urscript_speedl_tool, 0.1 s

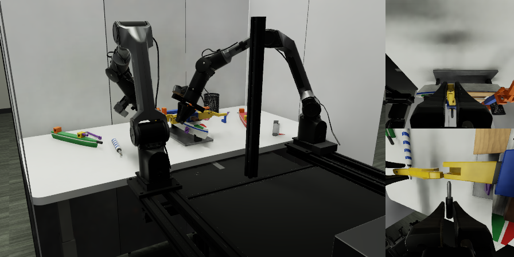R -48 345 1232, -44 87 -23, 76 49 43, 10. L -160 337 1230, 47 85 26, -49 0 87, 9. Camera 453, 0 29 96, 100 1 0

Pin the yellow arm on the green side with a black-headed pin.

speedl(in_tool([0.000, 0.000, 0.000, 0.00, 0.00, 0.00]), a=5) # right
rq_move(255) # right
speedl(in_tool([-0.001, 0.015, -0.009, 0.00, 0.00, 0.00]), a=5) # left
rq_move(255) # left
